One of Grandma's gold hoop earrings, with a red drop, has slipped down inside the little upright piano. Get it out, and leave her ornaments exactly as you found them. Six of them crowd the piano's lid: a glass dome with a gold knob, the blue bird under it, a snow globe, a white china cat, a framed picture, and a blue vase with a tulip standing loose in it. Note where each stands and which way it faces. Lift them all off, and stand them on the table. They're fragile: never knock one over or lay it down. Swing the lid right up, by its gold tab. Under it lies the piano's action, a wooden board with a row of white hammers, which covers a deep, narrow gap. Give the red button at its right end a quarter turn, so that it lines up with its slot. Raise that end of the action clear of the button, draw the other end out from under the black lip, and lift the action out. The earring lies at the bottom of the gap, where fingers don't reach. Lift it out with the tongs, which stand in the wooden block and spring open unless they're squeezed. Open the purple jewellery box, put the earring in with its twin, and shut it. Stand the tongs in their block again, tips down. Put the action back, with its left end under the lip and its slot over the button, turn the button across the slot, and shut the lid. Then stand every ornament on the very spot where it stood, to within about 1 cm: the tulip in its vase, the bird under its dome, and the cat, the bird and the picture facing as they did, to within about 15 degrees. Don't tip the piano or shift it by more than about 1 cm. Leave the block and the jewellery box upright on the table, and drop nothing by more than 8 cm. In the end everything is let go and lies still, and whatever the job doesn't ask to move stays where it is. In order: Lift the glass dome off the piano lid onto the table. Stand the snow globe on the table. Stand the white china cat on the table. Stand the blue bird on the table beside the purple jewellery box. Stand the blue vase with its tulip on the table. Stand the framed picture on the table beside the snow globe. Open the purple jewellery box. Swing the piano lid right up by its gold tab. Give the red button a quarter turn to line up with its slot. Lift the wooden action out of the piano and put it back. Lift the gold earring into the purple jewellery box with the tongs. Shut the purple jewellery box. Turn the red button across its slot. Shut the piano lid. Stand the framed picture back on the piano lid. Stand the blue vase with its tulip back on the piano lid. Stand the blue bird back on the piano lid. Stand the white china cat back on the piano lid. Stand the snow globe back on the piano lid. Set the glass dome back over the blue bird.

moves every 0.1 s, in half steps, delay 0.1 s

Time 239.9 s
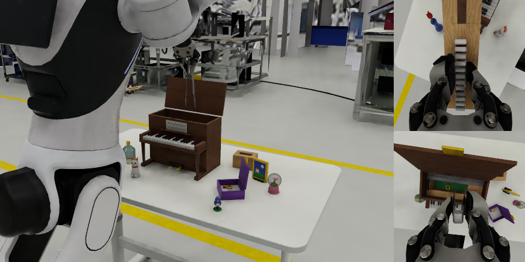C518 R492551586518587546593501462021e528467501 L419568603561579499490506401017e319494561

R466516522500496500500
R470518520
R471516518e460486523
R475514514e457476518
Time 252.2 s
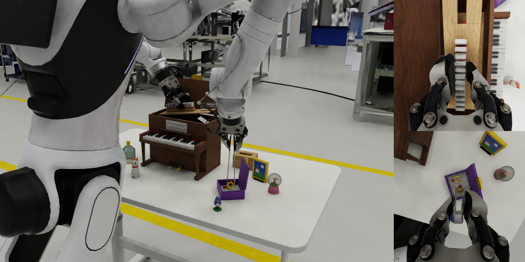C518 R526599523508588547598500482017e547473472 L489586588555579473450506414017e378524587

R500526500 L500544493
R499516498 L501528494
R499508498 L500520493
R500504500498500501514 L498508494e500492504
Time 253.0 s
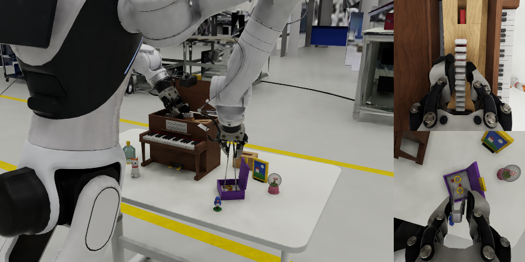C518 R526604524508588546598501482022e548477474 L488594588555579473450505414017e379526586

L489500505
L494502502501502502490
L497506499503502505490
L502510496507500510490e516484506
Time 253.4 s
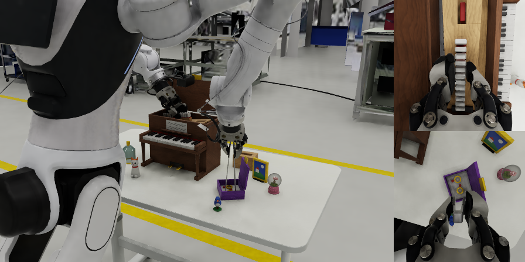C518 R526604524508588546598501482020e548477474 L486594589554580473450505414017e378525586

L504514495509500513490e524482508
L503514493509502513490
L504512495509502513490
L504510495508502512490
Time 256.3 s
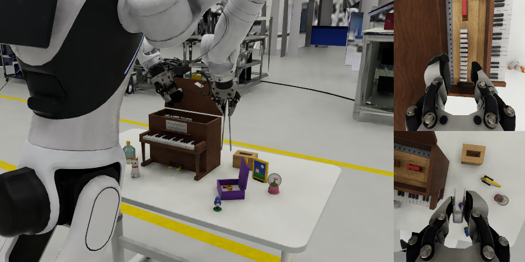C518 R525580556514589544595500470020e540466482 L481581592550585483448514416033e372516589

R529496560503506501500 L506428520511504481500
R534500559502506499500 L502428522511502481500
R539506556500506500500 L501428523511502481500
R539508553502506499500 L500428526511502481500
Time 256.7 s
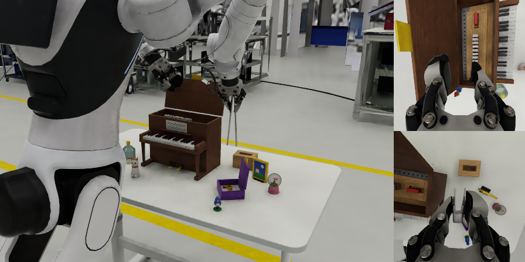C518 R532580568516589543594501465020e539469488 L482566596562577489449529419033e365512589

R542514547502506499500 L496430527511504481500
R536520537501506502500 L490436525510504482500
R531518530e504530514 L489446524509502485500
R524514525500504500500 L491458520508500487500
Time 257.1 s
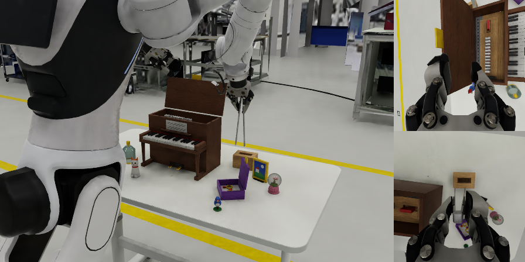C518 R540584576517589543592501461020e538473492 L481553601572569492452541423033e359510589

R513506516 L495476510503500493500
R509510513 L497482509503500493500
R508516512 L498480511505502492500
R509518511502502499500 L496480512504500495500e490486499
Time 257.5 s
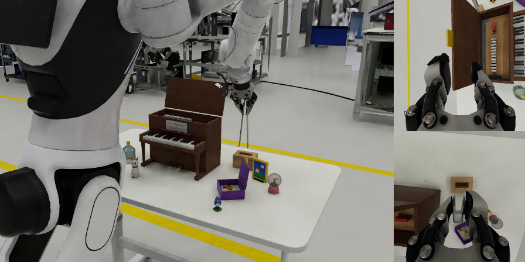C518 R543586578518589542591501459020e539476494 L480547603576565494454547425033e356509588

R508514509 L497484509502500496500e493486500
R508510509 L498484508504500495500
R507508510 L498488508
R504510507 L503496505502500496500
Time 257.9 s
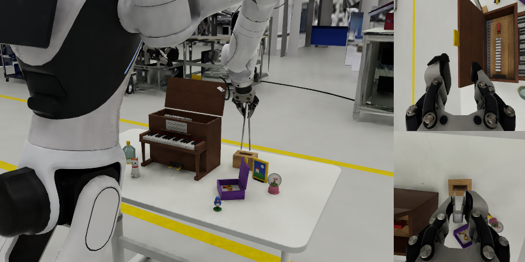C518 R545589580519588543591500458020e539479496 L480544604578562495455550426033e354507588

R502512506501502502500 L510500505
R500510504 L508506505
R499504506 L506504501
R499498506 L502502499
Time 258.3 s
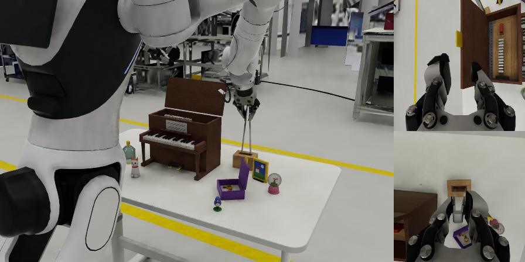C518 R546591580519589542591501458020e539481496 L481544605579561495456551426033e355507588

R499496506
R499496506
R499496506
R499498506
hold
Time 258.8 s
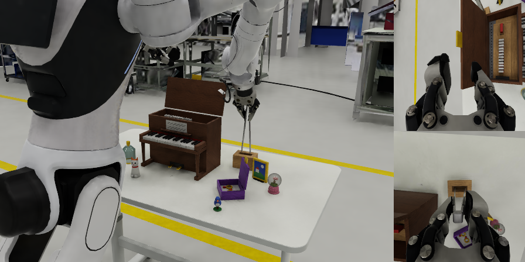C518 R545591580519589543591501458020e539481497 L481544605579561495456551426033e355507588

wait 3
R500504500
R499506498
R499518498
R499526498
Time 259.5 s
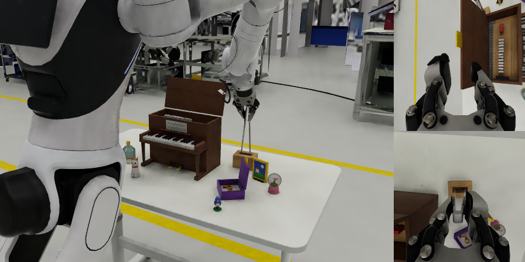C518 R545592580519588543591501458020e539482497 L481544605579561495456551426033e355507588

R499536498
R499534498
R499530498
R500518500
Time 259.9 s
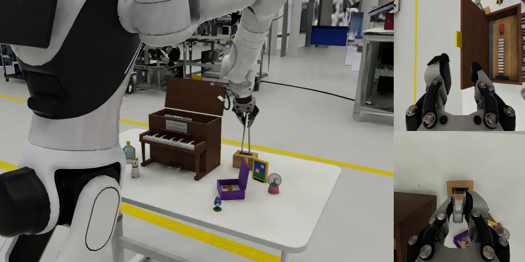C518 R545598580519588543591502458020e539485499 L481544605579561495456551426033e355507588

R500514500
R500514500
R500516500
R500516500
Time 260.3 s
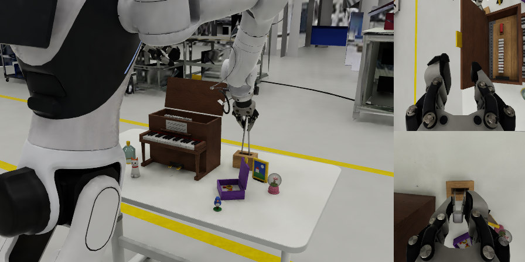C518 R545601580519588543591501458020e538488500 L481544605579561495456551426033e355507588

R500514500
R500512500
R500510500
R500506500
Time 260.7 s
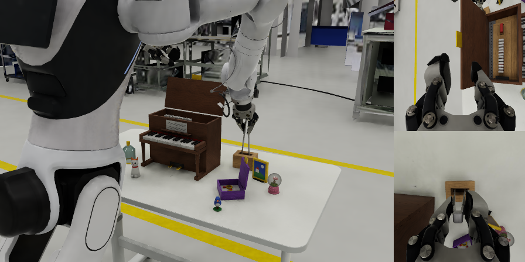C518 R545604580519588543591501458020e538490500 L481544605579561495456551426033e355507588

hold
hold
hold
R499502498497498499512
R501502497497498499512
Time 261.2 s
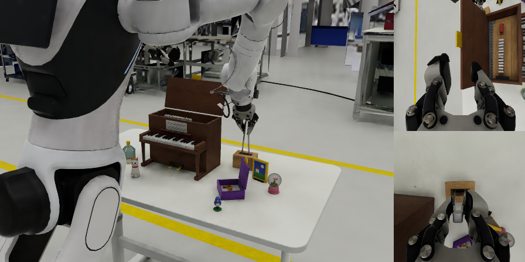C518 R545604580519588543591501458020e538490501 L481544605579561495456551426033e355507588

R500492493500500500507
R498480489
R495460482
R492446477
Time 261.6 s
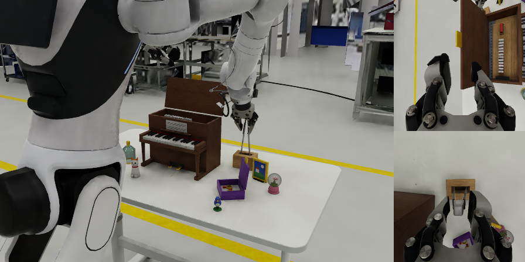C518 R544602579518589543591501458030e539488499 L481544605579561495456551426033e355507588

R493444474
R493448474500498500500
R499482465502490499469
R506510458502482499470
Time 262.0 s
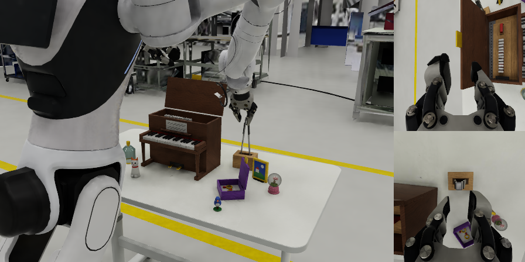C518 R542593574518588544592501460024e541480493 L481544605579561495456551426033e355507588

R512536442500478500482
R517540439504476500500e527516457
R517540441503478501500e525518458
R515536435501480502500
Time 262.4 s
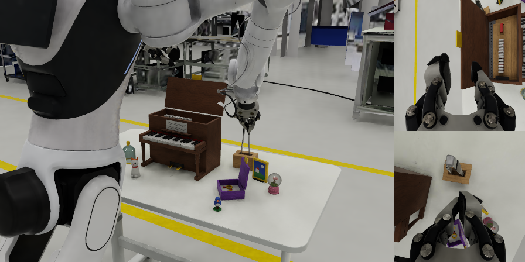C518 R544599564510587549597501477000e544481487 L481544605579561495456551426033e355507588

R514530434503476501500
R514528434502480499500
R516520433502480499500
R514514429503476501500
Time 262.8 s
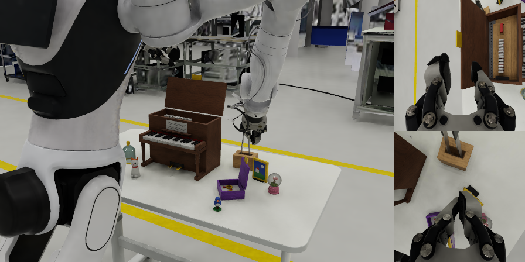C518 R545604554503586552600502492000e547483480 L481544605579561495456551426033e355507588

R518512431502480499500
R516508433503480498500
R511504436504480500500e509498456
R512504442502484499500e507500460
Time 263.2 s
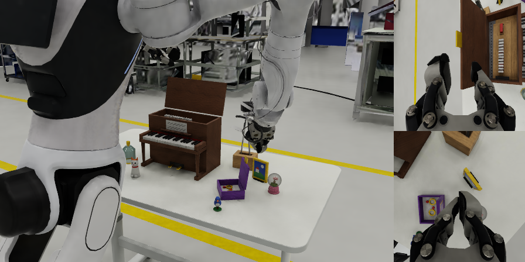C518 R547607539492584554599501512000e549482473 L481544605579561495456551426033e355507588

R511502457502488499500
R507502467502490499500
R506504472500490500500
R506504477500492500500
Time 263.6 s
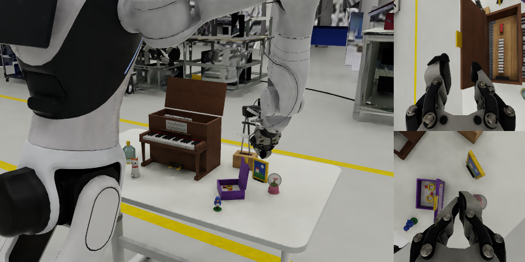C518 R548607531487583554598501522000e551482467 L481544605579561495456551426033e355507588

R508502483502494499500
R506502484502496499500
R506502487500496500500
R503506493
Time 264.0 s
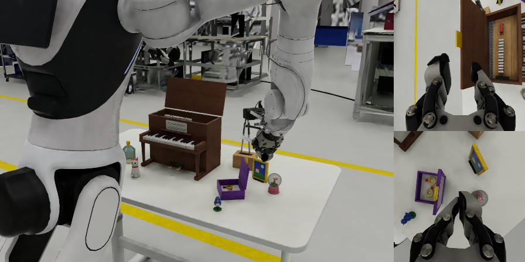C518 R548608527484583554596501527000e551483466 L481544605579561495456551426033e355507588

R503510501
R499512503502498499500
R502506503
hold
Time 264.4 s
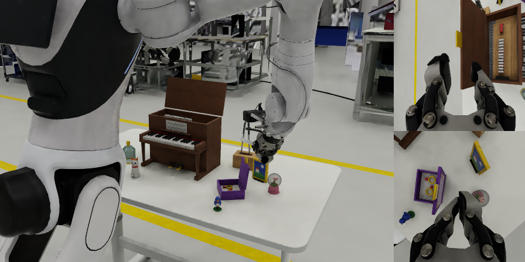C518 R548610527484582555596501528000e551484466 L481544605579561495456551426033e355507588

hold
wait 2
R495508508
R490518514
R478532521497502499500
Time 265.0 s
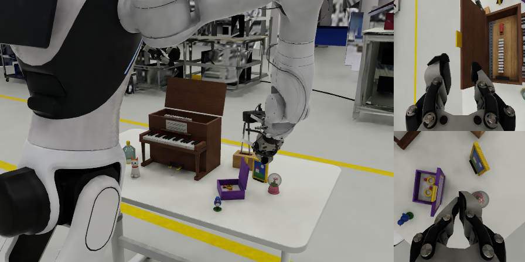C518 R548611528484582555596500528000e551486468 L481544605579561495456551426033e355507588

R469540530
R454528520
R447512506
R438504497
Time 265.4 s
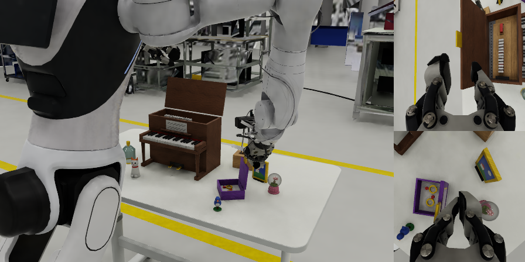C518 R542616533485583554596499527000e551490473 L481544605579561495456551426033e355507588

R436502494
R435510492
R438516492
R442526492e501532509
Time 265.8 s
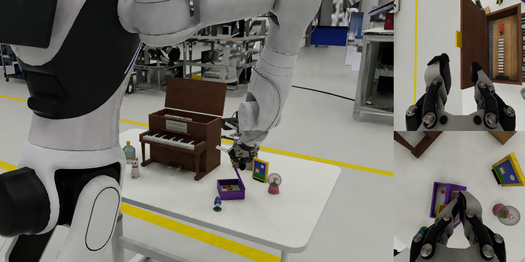C518 R531618532486583554596499527000e551492474 L481544605579561495456551426033e355507588

R448534493e499540510
R460536493
R470532493
R481528496
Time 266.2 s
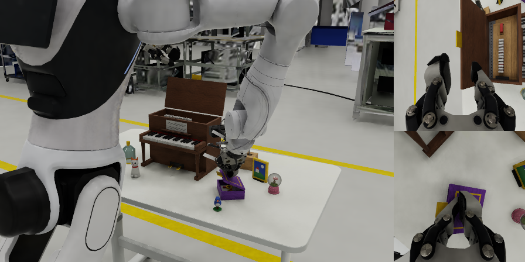C518 R522624531485583554596500527000e551498477 L481544605579561495456551426033e355507588

R486524497
R492518498
R494512499
R497506499
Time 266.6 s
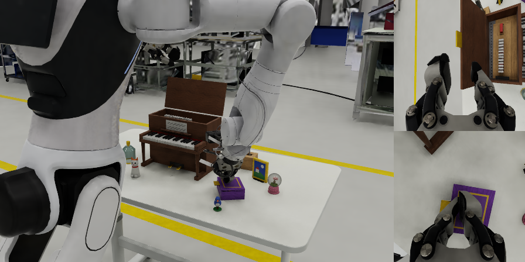C518 R520628530484583554596500527000e550502478 L481544605579561495456551426033e355507588

hold
R501488502
R501476502
R499448503498494497500
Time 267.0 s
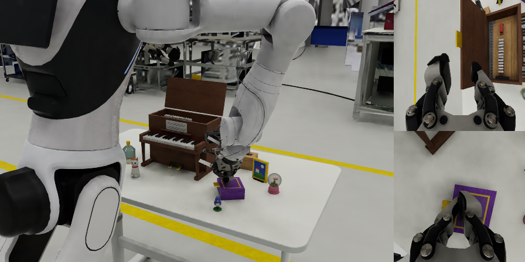C518 R519628530484583554596500527000e550502479 L481544605579561495456551426033e355507588

R499426506496488493500
R492404524494478487526
R486396533492470484526
R480394551491466482519e471398514
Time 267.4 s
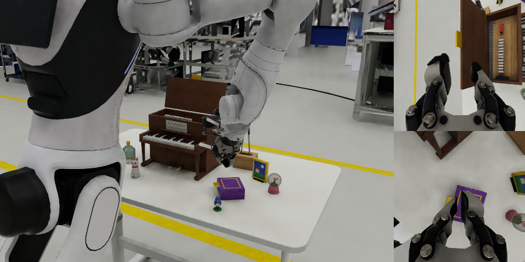C518 R518613532484586548592496538014e549487478 L481544605579561495456551426033e355507588

R482400557491468482500e463408517
R477406575492468484500
R474416581491466482500
R478436581494470483500
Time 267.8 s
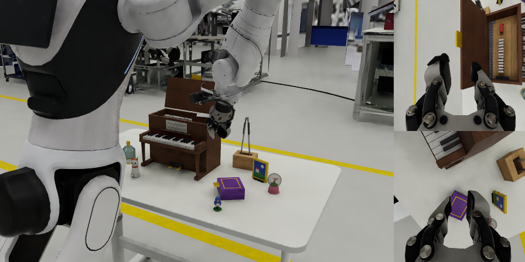C518 R513594543484592536581491558025e541470484 L481544605579561495456551426033e355507588

R481454574495476484500
R481464567492478488500
R479470571494476487500
R482480571494478487500
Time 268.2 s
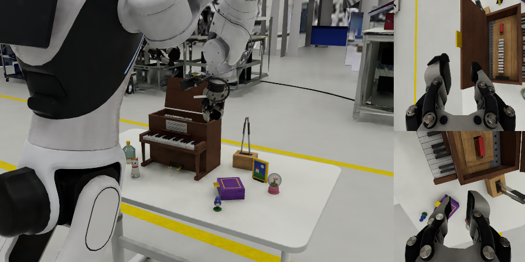C518 R509585557487595528568488572025e532463493 L481544605579561495456551426033e355507588

R483488561493480490500e472512545
R488494544497488492500e484512527
R490502535498490494500
R490508528497490495500
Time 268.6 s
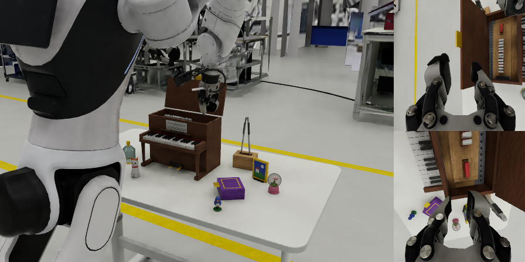C518 R506583568490597524559486580025e527464501 L481544605579561495456551426033e355507588

R491508527497492495500
R492508522497494495500
R495506518498494497500
R497506514497494499500
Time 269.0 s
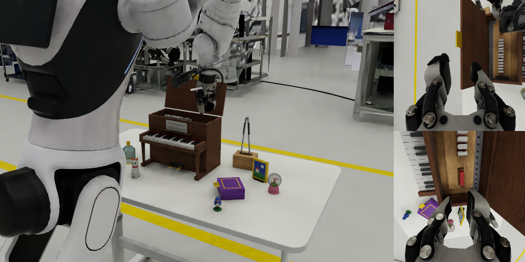C518 R504585573492597521553486583025e523467506 L481544605579561495456551426033e355507588

R498508511
R498512508499498498500
R496514505
R498510504
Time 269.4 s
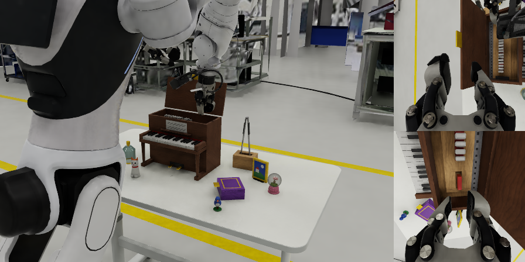C518 R504586575492598520551487585025e522469508 L481544605579561495456551426033e355507588

R499506503
hold
hold
hold
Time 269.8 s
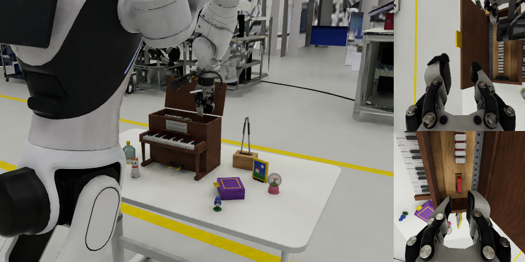C518 R504587576492598520551487585025e522470509 L481544605579561495456551426033e355507588

hold
R501508502500504500500
R499516503500510500500
R496534505498518504500
R495546508496522505500
R495546508498514504500
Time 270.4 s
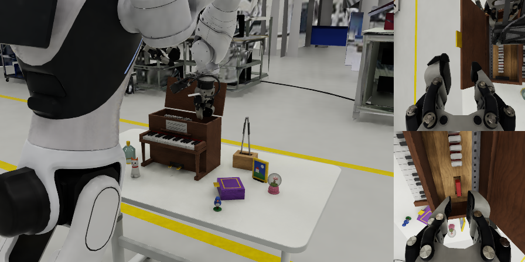C518 R504592577493598520559488580025e522473511 L481544605579561495456551426033e355507588

R494538506499506503500
R498526504
R498518501
R500510500
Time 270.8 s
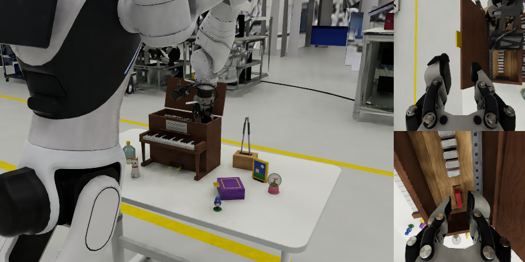C518 R503598578492598520563490577025e522479514 L481544605579561495456551426033e355507588

R502506499
R503502501499500498481
R502502499499500498481
R502502499500500500489
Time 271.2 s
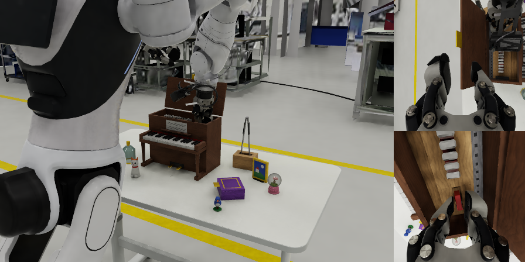C518 R503599579492598520563489577015e521480514 L481544605579561495456551426033e355507588

R502502499500500500494
R502502499500500500494
R502502499500502500494
R502502499502482496490
R502502499505462492490
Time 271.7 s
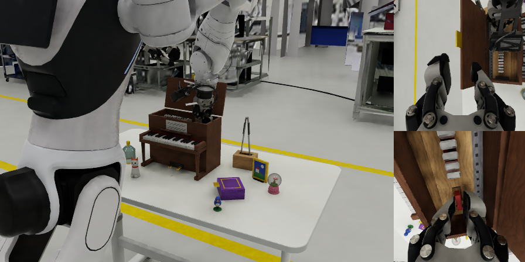C518 R503599578492598520561489579012e521479514 L481544605579561495456551426033e355507588

R502500499505432485500
R502500499506410480500
R503500501508400476500e493498504
R503500501508394476500e497498502
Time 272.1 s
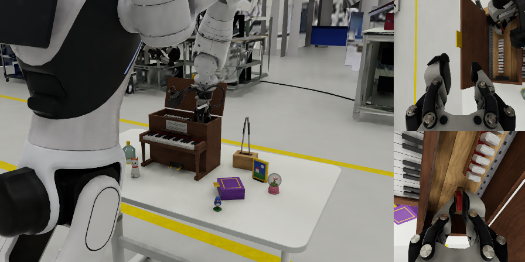C518 R502599578493598520509481598010e518478516 L481544605579561495456551426033e355507588

R503500501509392477491
R504500502509392477490
R504500502509412480490
R504500502506432484490
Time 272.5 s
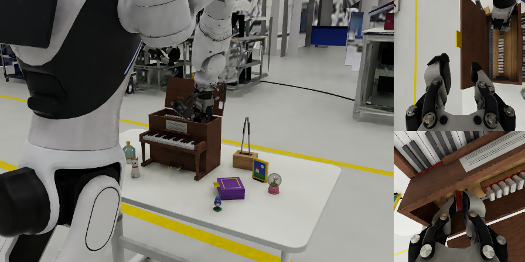C518 R502599577492598520436480574010e515476517 L481544605579561495456551426033e355507588

R502500503504454488490
R502500503503468491491
R502500503502484496517e502502499
R502500503502496499517e508504497
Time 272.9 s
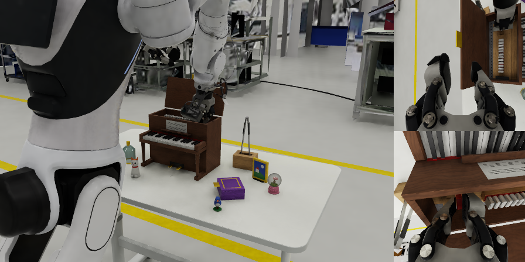C518 R502600577493598520414484549011e511475518 L481544605579561495456551426033e355507588

R502500503502502499514
hold
hold
hold
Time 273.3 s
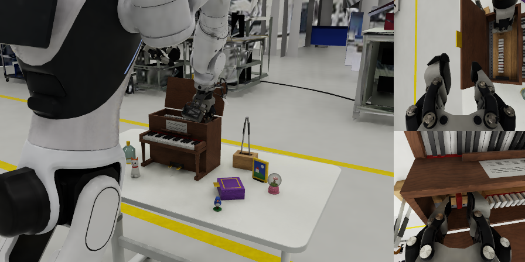C518 R503600578493598521414484548026e512475518 L481544605579561495456551426033e355507588

hold
R501486497
R501472494
R516446487499500498500
R529428479497500495500
R556418469495500489500
